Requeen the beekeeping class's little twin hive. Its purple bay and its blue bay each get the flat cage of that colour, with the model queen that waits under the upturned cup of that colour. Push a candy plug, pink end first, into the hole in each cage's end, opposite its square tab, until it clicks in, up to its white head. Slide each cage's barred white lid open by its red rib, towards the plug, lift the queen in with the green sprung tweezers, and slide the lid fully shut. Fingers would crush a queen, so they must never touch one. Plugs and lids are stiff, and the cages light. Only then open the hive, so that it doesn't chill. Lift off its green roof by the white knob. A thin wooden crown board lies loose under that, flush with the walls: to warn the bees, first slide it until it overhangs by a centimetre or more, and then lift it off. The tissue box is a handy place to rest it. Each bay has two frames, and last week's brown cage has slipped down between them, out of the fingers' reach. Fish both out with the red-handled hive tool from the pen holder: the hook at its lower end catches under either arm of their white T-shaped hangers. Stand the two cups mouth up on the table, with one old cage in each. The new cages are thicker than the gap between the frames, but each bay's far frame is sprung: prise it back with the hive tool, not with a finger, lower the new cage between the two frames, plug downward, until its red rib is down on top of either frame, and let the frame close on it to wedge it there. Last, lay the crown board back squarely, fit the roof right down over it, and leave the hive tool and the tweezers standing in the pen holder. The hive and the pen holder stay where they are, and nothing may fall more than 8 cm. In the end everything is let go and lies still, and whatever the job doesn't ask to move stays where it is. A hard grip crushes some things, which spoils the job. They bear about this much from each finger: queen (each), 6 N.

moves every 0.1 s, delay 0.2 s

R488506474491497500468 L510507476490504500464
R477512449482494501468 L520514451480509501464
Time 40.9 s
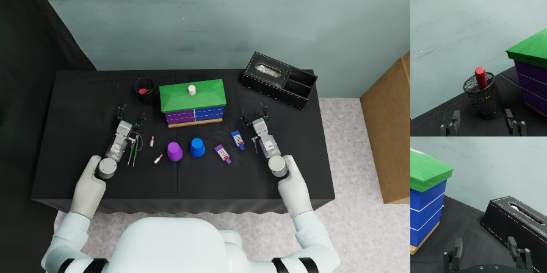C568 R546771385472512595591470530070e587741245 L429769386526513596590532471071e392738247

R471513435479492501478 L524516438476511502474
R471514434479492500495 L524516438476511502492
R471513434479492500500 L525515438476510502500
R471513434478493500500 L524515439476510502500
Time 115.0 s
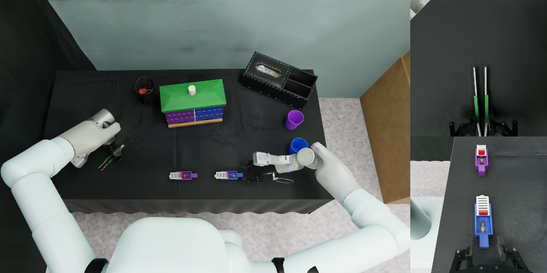C568 R535784322423564500499499600037e612700259 L406795345489598487423500564024e392681297

R495519499
R497516500
R499513500
R500507500
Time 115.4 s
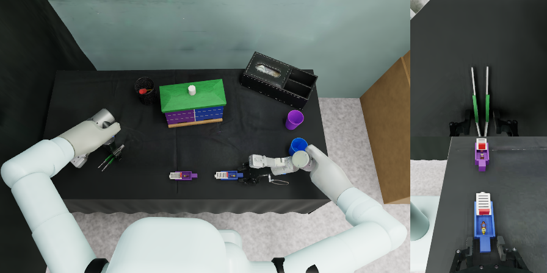C568 R533791322423564499499500600037e611703261 L405795345489598487423500564036e392681297

R500503500
R500501500500500500462
R501501500500500500462
R501500500500500499474
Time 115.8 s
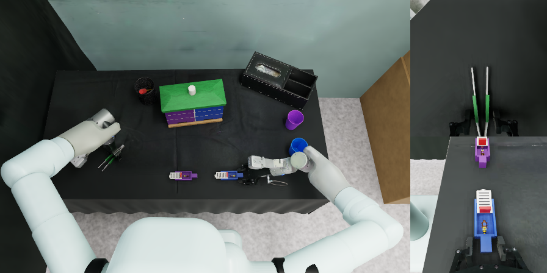C568 R533793321423564499499500600025e610704262 L405795345489598487423500564036e392681297

R500500500500500499485
R500500500500500500485
R501500500500500500485
hold
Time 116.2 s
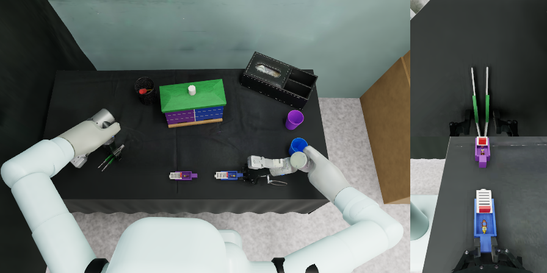C568 R533793322423564499499500600015e610704262 L405795345489598487423500564036e392681297

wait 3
L509480498500495499500
L517460496500490497500
L538454497502480492500
L551460494503471490500e488479489
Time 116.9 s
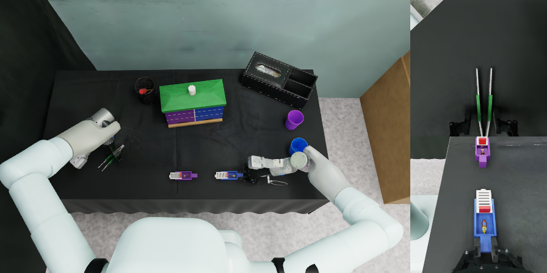C568 R533793321423564499499500600015e610704262 L408788344491598485419502558036e390679296

L561465489500466488465e497471494
L567463486499461488465e500465495
L572465483496456487476e500470495
L577468480492452486500e498478494
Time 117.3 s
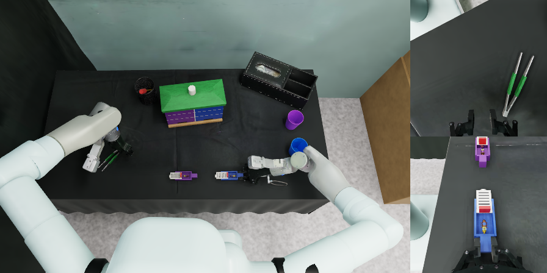C568 R533793321423564499499500600015e610704262 L426777343510599488405513529005e387672293

L578474477488451485500e497489495
L577481475486453485500e496498496
L572489477484459485500
L563496480486468486500
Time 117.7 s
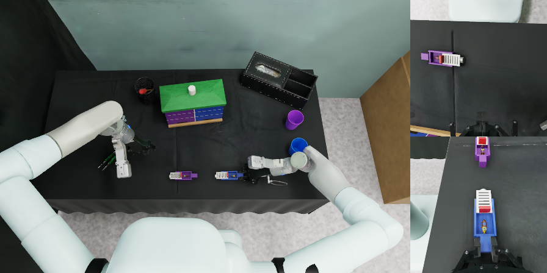C568 R533793321423564499499500600015e610704262 L453769338535593492410531469000e386668292

L559502484486471487500
L561504483484472487500
L560509483482473486500
L561513482481474485500e510539509
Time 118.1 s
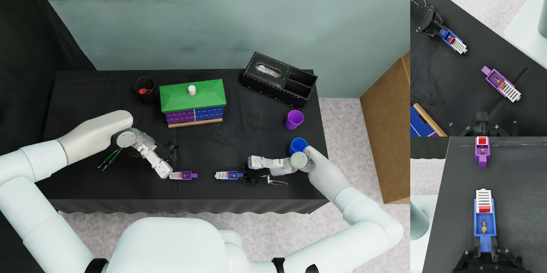C568 R533793321423564499499500600015e610704262 L478768332556583496442535426000e387674293

L560520482479476485500e514548508
L562524481477477485500
L553526484480480487500
L545524485483484489500
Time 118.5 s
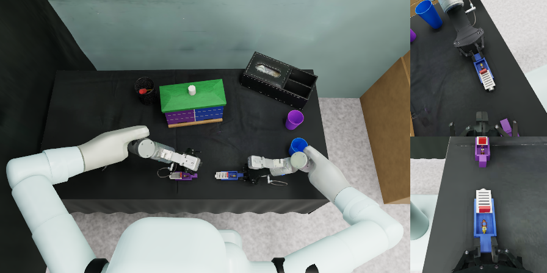C568 R533793321423564499499500600015e610704262 L502774328573568499481519404000e392688297

L532519489487489492500
L524514492490492494500
L513506496495496496500
L506501497
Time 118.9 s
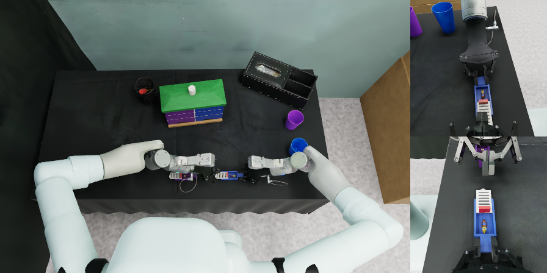C568 R533793321423564499499500600015e610704262 L515782324581559501500501400000e399701298

L503498500
L502498500
L502498499
L502499499
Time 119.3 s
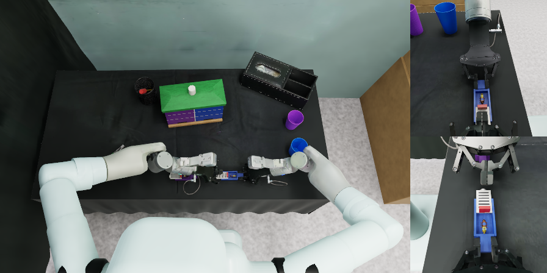C568 R533793321423564499499500600015e610704262 L516782324582558501501500400000e400703298

hold
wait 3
L506509499
L512519499
L511520498
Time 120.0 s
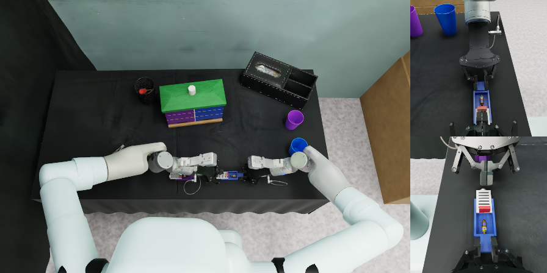C568 R533793321423564499499500600015e610704262 L517783324582557501501500400000e401704298

L506517499
L508509500
L513504500
L515501499
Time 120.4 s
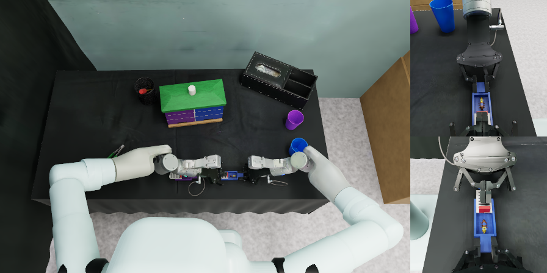C568 R533793321423564499499500600015e610704262 L521789323582557501501500400000e406708299

L515500500
L516500500
L516500500
L513500500
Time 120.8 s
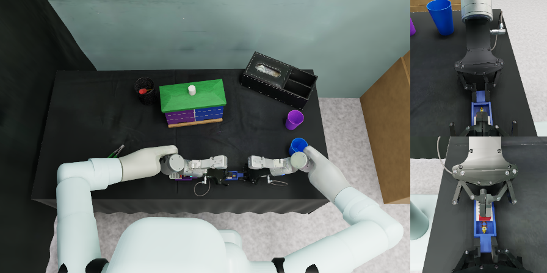C568 R533793321424564499499500600015e610704262 L527789323582557501501500400000e410709300

L510501500
L508501501
L508501500
L504501500
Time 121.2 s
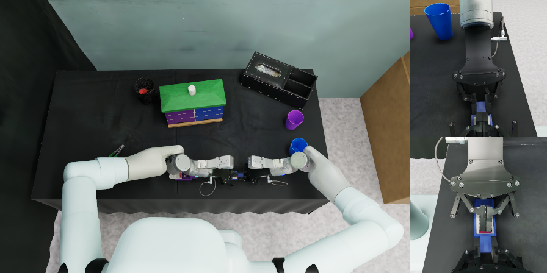C568 R533793321424564499499500600015e610704262 L532789323582557500501500400000e413710300

L502501500
R498500500
R498500500
R498500499 L490498499
R498500499 L480495499
L483496501
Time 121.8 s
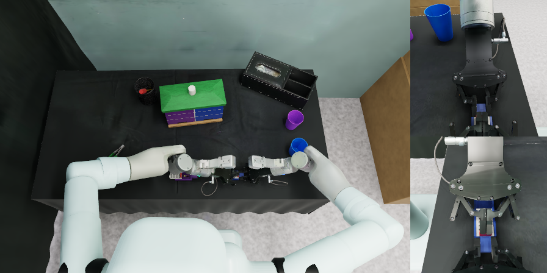C568 R534793322424565500499500600016e610704262 L532789323582557500501499400000e413710300

L493498501e493501497
Le498503497
hold
hold
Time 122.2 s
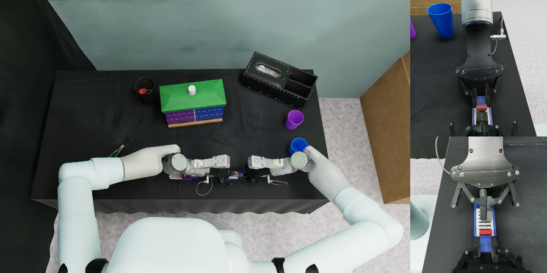C568 R533793322424564499499500600016e610704262 L528788323582557501501500400000e409709300

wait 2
R500500500500500500519 L483488500
R500500500500500500519 L468476500
R500500500500500500516 L451482503
L443493502
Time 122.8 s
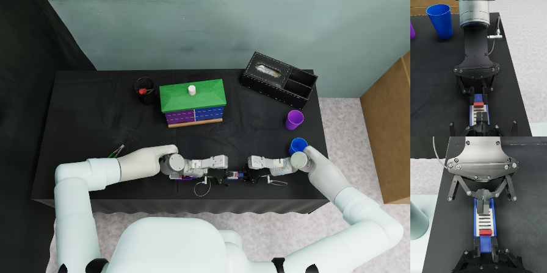C568 R533793322424564499499500600030e610704262 L522784322582557500501499400000e403707297

L437501502
L437501502
R496479500 L438501502e464491471
R492457500 L438501502e467492469
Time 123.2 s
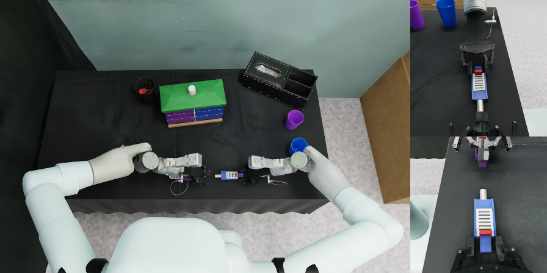C568 R533793322424564499499500600033e611703262 L499782323582557500500500400000e388700290

R468458503 L446500502
R446472504 L454501502
R430486499 L467501502
R428493499 L474502502500500501500
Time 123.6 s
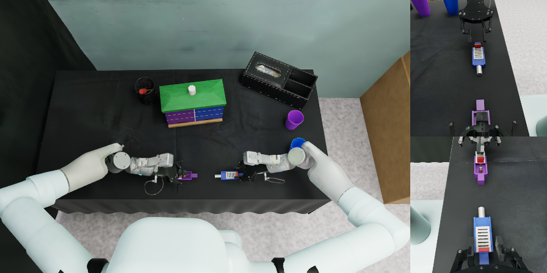C568 R522781321424565500500500600033e610702263 L478782323582557500500500400000e378697281

R437502498 L487500502
R447508498501500501500 L495500502
R464510499e482520513
R474510498e485517508
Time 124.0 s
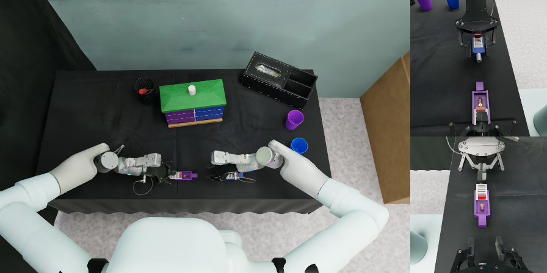C568 R497781322423564501500499600033e604708271 L471782323582558500500499400000e375695278

R487504501
R496501501
R501500502
R501500502
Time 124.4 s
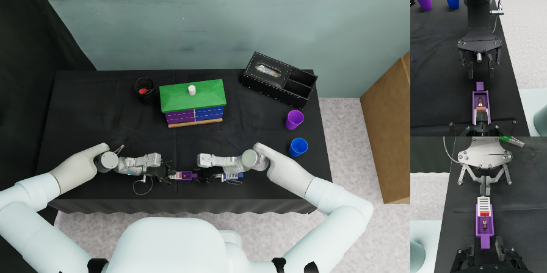C568 R490783321423564500500499600033e600713274 L471782323582558500500499400000e375695278

R501500502
R501500502
R501500502
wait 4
R497509500 L506509500
R494517500 L512518500
R492520498 L510520499
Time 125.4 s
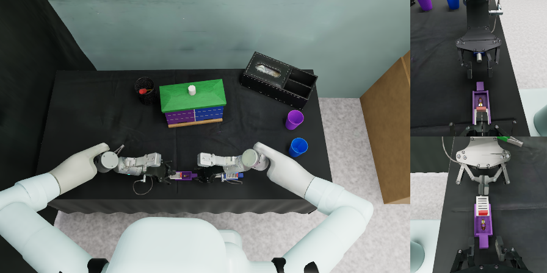C568 R490784322424564501500499600033e599713274 L472783324582558500501500400000e376696278

R493520497 L504517499
R496516497 L500510500
R498514497 L500505499
R499508498
